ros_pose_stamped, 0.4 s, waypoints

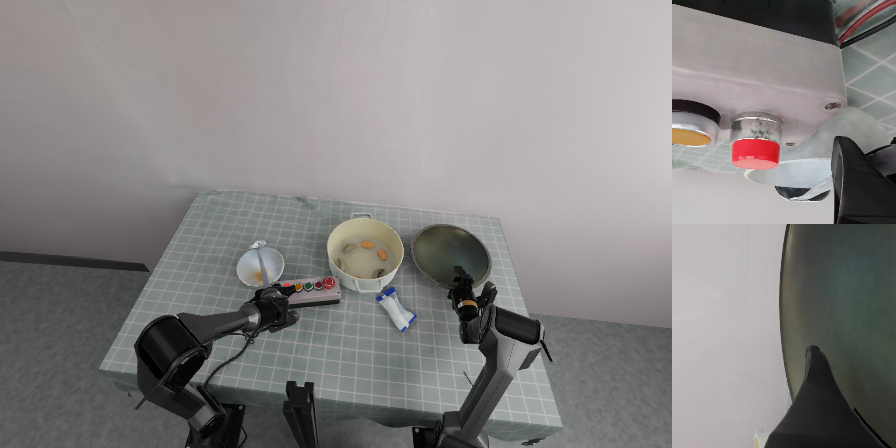R 452 -355 68, 98 1 -20, -20 -1 -98, 44. L 317 208 82, 59 30 -75, -47 88 -1, 20. Camera -123 -6 928, 65 4 -76, 10 -99 3
right_pose: {position: {x: 0.4515, y: -0.3548, z: 0.0675}, orientation: {x: -0.553, y: 0.544, z: -0.445, w: 0.448}}
right_gripper: {position: 0.0445}
left_pose: {position: {x: 0.3170, y: 0.2079, z: 0.0820}, orientation: {x: -0.228, y: 0.907, z: 0.080, w: 0.344}}
left_gripper: {position: 0.0196}

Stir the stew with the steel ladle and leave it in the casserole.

right_pose: {position: {x: 0.4525, y: -0.3541, z: 0.0717}, orientation: {x: -0.550, y: 0.542, z: -0.448, w: 0.451}}
right_gripper: {position: 0.0612}
left_pose: {position: {x: 0.3190, y: 0.2028, z: 0.1335}, orientation: {x: -0.294, y: 0.882, z: 0.005, w: 0.368}}
left_gripper: {position: 0.0000}
